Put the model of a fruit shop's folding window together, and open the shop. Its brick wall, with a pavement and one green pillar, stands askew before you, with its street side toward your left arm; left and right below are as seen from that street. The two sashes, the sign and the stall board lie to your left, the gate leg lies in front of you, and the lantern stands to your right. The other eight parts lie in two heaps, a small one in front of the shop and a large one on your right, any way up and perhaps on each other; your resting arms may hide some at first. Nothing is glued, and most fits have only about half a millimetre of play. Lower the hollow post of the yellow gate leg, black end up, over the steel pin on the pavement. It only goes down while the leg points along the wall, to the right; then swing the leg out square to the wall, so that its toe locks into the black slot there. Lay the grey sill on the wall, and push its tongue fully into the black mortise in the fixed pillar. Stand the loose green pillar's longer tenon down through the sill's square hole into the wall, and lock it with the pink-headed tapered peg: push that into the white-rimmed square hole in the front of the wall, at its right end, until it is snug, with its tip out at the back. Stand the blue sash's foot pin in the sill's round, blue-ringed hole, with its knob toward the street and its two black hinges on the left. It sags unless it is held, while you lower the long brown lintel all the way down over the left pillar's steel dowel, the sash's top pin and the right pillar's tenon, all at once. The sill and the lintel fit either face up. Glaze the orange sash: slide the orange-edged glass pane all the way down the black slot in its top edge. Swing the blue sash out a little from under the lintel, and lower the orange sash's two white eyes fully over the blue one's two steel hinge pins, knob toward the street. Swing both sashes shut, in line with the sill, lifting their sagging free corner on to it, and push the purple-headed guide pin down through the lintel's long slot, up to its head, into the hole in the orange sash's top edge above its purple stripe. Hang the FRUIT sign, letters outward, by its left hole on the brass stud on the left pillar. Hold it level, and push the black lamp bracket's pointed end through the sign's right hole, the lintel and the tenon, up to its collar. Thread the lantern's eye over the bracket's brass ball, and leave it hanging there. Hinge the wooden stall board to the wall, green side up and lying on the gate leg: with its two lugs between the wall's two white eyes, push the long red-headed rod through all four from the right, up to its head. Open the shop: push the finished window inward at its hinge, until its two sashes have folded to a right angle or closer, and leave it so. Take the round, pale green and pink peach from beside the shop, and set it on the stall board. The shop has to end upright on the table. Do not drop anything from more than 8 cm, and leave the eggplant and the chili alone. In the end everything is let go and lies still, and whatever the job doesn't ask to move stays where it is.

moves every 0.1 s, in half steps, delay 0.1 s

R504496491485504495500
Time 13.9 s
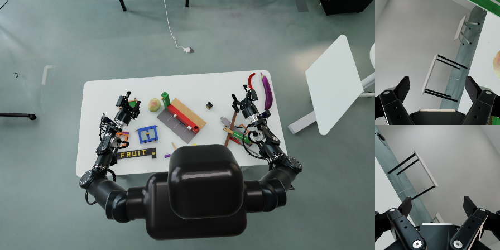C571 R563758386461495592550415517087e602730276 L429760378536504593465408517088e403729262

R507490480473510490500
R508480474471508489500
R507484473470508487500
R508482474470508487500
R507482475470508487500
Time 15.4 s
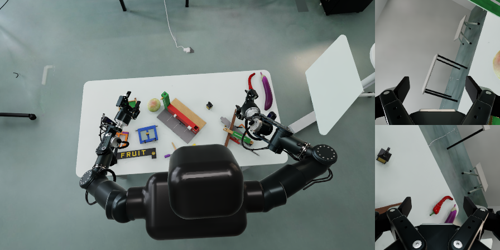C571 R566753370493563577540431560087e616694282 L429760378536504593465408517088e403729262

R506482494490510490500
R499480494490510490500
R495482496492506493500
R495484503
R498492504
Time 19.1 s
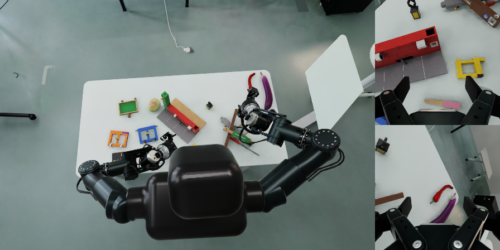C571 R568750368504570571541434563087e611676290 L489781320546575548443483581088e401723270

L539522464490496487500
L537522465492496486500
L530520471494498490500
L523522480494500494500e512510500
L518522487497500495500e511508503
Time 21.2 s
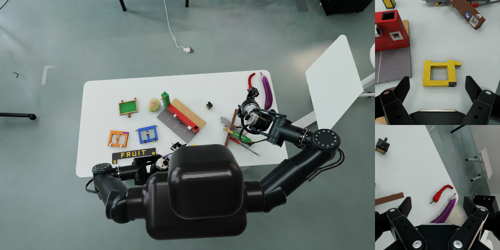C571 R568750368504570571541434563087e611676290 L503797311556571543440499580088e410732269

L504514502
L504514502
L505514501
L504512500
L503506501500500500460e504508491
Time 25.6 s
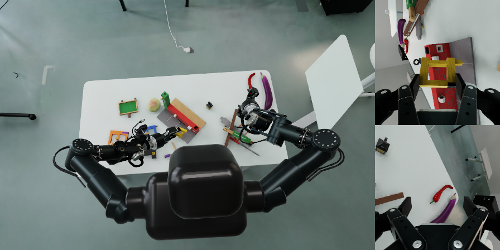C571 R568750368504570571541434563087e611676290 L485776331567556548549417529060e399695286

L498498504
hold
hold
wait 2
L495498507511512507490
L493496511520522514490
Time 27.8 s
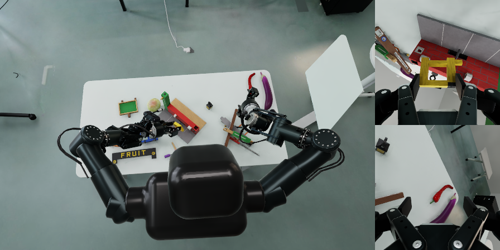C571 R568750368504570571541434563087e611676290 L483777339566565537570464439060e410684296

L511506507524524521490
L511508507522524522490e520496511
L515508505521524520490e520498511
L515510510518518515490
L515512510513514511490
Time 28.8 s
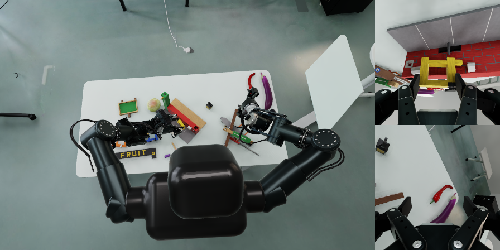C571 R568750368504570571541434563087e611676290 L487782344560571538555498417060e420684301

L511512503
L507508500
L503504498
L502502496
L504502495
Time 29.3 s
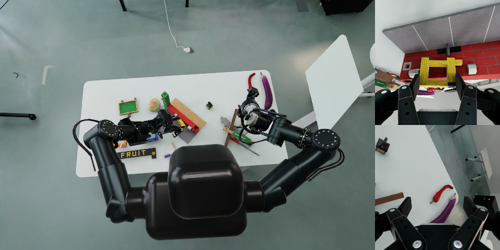C571 R568750368504570571541434563087e611676290 L488783345559571538555499417060e421685301

L502500496
L502500496
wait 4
L502504499
L502508499
L500510500
L499510503
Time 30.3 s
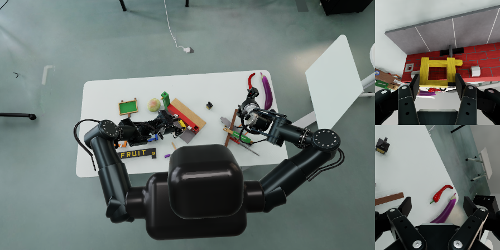C571 R568750368504570571541434563087e611676290 L489784344560571537555498416060e422686302

L499510503
L500510500
L500512500
L498512501
L498514501
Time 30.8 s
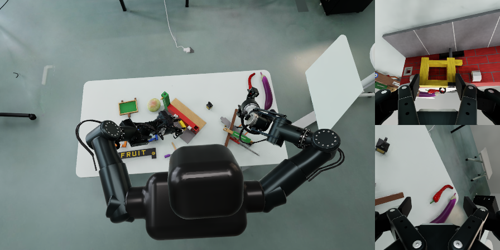C571 R568750368504570571541434563087e611676290 L489787345560571538555498416060e422688302

L500514500
L499516498
L499516498
L499516498
L500516500
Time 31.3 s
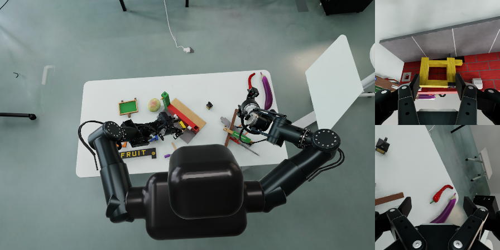C571 R568750368504570571541434563087e611676290 L488790345560571538555499416060e423691302

L500516500
L500516500
L499510498
L499504498
L499504498
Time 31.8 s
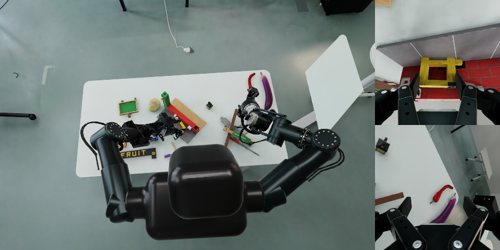C571 R568750368504570571541434563087e611676290 L489793345560571538555498416060e424693302

L499504498
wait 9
L496504498500512500490
L495504496500524500490
L494506497500526500490
L494506497500526500490
L496506498500514500517
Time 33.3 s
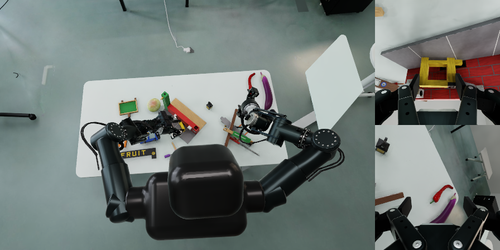C571 R568750368504570571541434563087e611676290 L488793345565570528541499409060e424694302

L497506499500504500517
L499504498498500501514
hold
L493492500
L486486496
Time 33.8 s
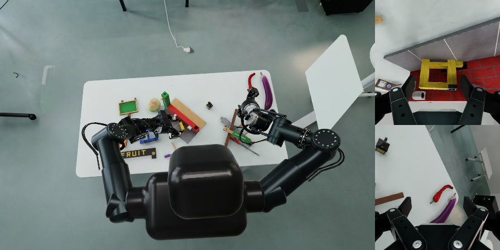C571 R568750368504570571541434563087e611676290 L487793344567570525537498407075e424695302

L487492498500482500500
L493500500501466502500
L499504491500462500500
L499502491499462498500
L499504491497462499500
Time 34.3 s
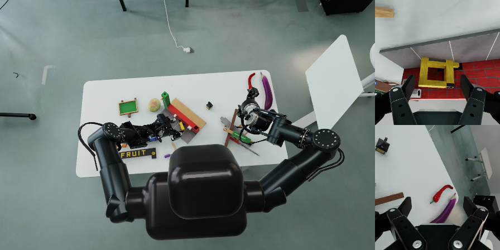C571 R568750368504570571541434563087e611676290 L486792344560570538554499416075e422693301

L501506490497462499500
L505506488499462498500
L505508485497464499500
L505508488497464499500
L506506490499462498500
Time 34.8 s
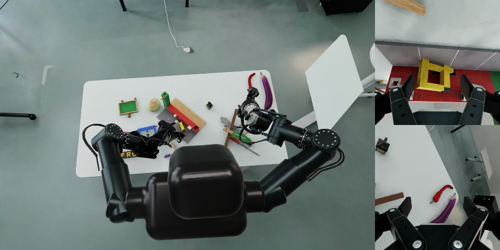C571 R568750368504570571541434563087e611676290 L485793342542570557581499441075e423697301

L509512495499478498500
L514516504
L507516517
L509516516
L490510506498506501500
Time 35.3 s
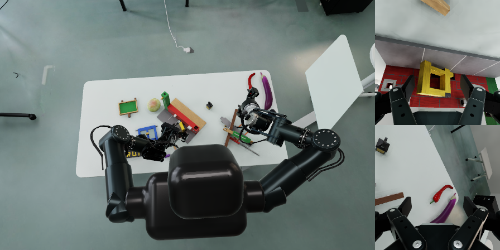C571 R568750368504570571541434563087e611676290 L487796343533570563589498455075e428702302

L472504500498510501500
L463500503501508502500
L472500500500510500500
L475500501500510500500
L474500503501510502500
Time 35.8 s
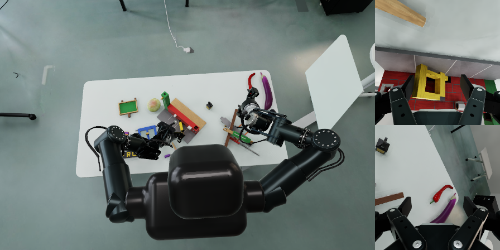C571 R568750368504570571541434563087e611676290 L483797343539570559585497447075e424700301

L475500505501510502500
L474500508501508502500
L474500511501508502500
L475500512501510502500
L476498514501510502500
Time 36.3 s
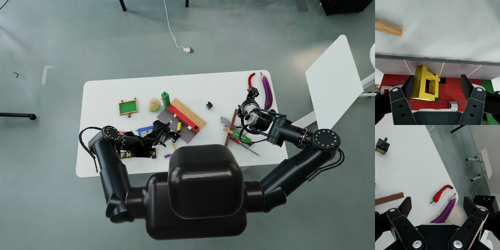C571 R568750368504570571541434563087e611676290 L479797344545570555579497439075e420698300

L477498513501508502500
L481500511
L483500510500504500500
L485500511500508500500
L482502513501506502500
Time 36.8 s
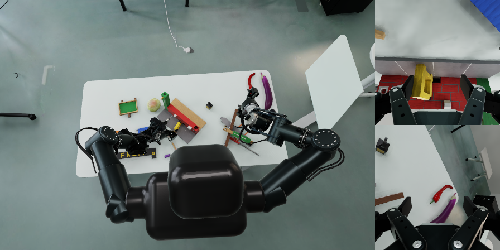C571 R568750368504570571541434563087e611676290 L476797346549570552575497434075e418697299

L486500508
L492500502
L496500500
L497500502
L497500502
L497500502
L497500502
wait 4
R500516477498492513462 L491480480
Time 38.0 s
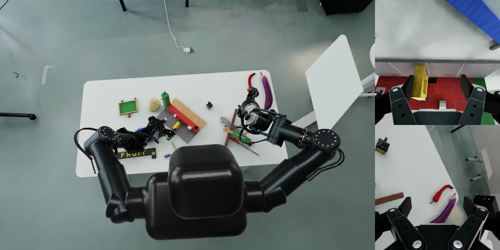C571 R568750368504570571541434563087e611676290 L474797347549570551573498432075e417696298

R500534456495486528462 L483460459498498501500
R514530464494494517473 L487470470
R515526466495496515492 L482468476496496500500
R503530457495490524500 L469460467492490502500
R513532458493492520500 L470462471494490501500
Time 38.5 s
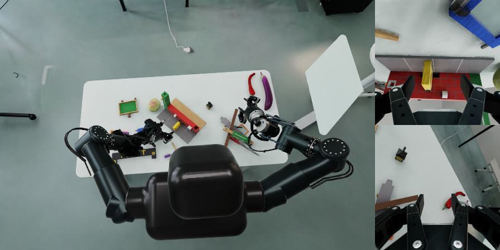C571 R567755360484571569545444569050e617677281 L469790339547572551575497434075e412688296

R517532458495492519500 L466462473489488502460
R515534454495490524500 L455460470486482504460
R518536455493492520500 L458460476489482504469
R519536452493492520500 L457462474486480504488
R516542444493488525500 L452460472484476505500
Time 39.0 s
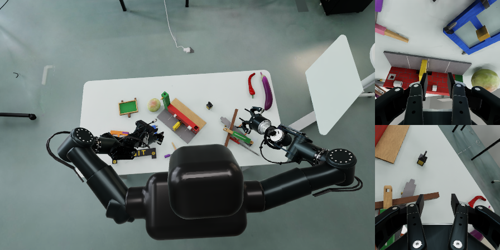C571 R568763349462568563548457576050e621678273 L459781332537579548584493446034e404677290

R520538451492490518500 L461464481489480504500
R520540451492492518500 L465468483490480503500
R517540446494488522500 L461468481487476505500e475474461
R518542448492490518500 L468472484490480506500
R515540454493490516500 L473474490491480505500
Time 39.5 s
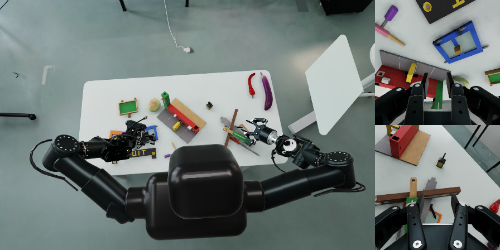C571 R572771337442561555547470583050e622681271 L448773326524587544594492465033e399668281

R511538455494490517500 L472480488490476506500
R511536459495492515500 L480482493493480504500
R506534471494494510500 L484486496491480505500
R501532481495496507500 L485490497491480505500
R498528485497496506500 L491492501494484506500e526476517
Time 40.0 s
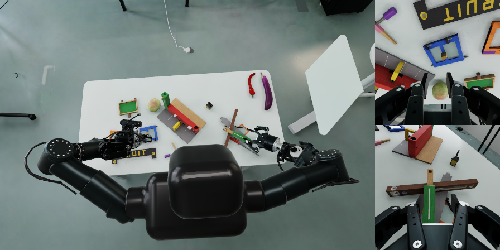C571 R574779328431554548544480587050e621688275 L441769324511591539599494486033e398664279

R499520487 L494496501496488505500e530474520
R499516494 L496496505496492505500
R497514499 L496498505496490505500
R496516500e502520492 L496500505496488505500
R496516500e503520489 L498500504496488505500e538478522
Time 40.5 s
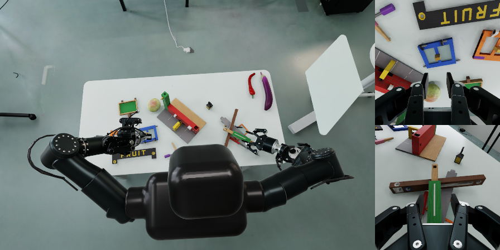C571 R574783327429553546544481588050e620692277 L439768324503593535600498498033e402660282

R497516499 L495500503496488505500e546472524
R496512498 L496498505499494505500
R497504499 L500498504
hold
hold
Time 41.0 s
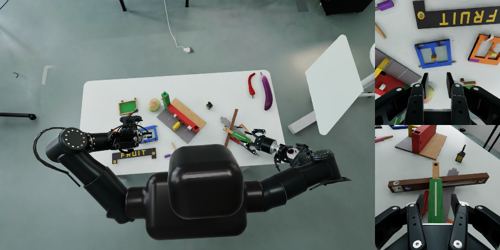C571 R573786327429553546544482588050e620696276 L438768324498594533600501506033e409657285

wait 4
R497512502
R493522504
R490522503
R491518505
R494516506
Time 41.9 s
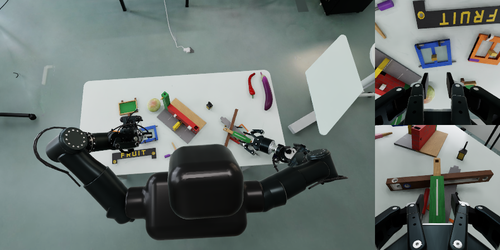C571 R571790327429554546543482588050e619699277 L439768324497594533600501506033e409657285

R495508503e500518488
R497508502e503518485
R498512501
R497516502
R495510503
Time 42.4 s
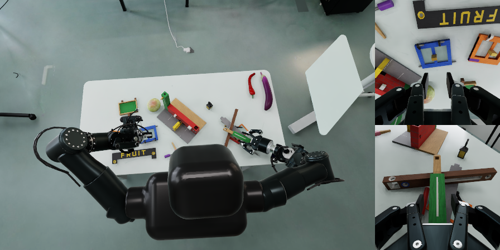C571 R570792328429554546544482588050e618702276 L439768324497594533600501506033e409657285

R498504501499500503460
R500500500499500503460
R500500500500500500463
R498500501500500500473
R500500500500500500473
